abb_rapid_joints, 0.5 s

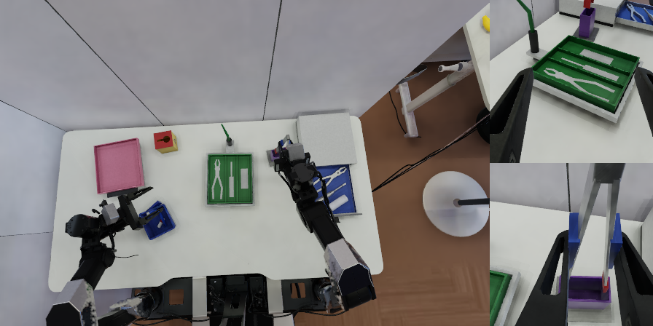R joints 18 109 -76 -12 -8 4, 501 -189 186, 91 14 -38, 16 -99 0, 29. L joints 7 94 -40 -47 -69 6, 345 217 208, 46 -89 -6, -89 -46 4, 69. Camera 286 -58 960, 20 0 -98, -5 -100 -1
T_ROB_R: MoveAbsJ [18.5,109.4,-76.3,-12.2,-8.0,4.4], vmax, fine, tool0;
T_ROB_R: g_MoveTo 29.2;
T_ROB_L: MoveAbsJ [7.1,93.8,-40.2,-47.0,-69.5,5.9], vmax, fine, tool0;
T_ROB_L: g_MoveTo 69.4;

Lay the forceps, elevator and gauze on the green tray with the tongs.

T_ROB_R: MoveAbsJ [18.4,109.4,-76.3,-12.2,-7.9,4.4], vmax, fine, tool0;
T_ROB_R: g_MoveTo 26.4;
T_ROB_L: MoveAbsJ [10.8,96.1,-41.1,-55.1,-78.4,1.2], vmax, fine, tool0;
T_ROB_L: g_MoveTo 69.8;
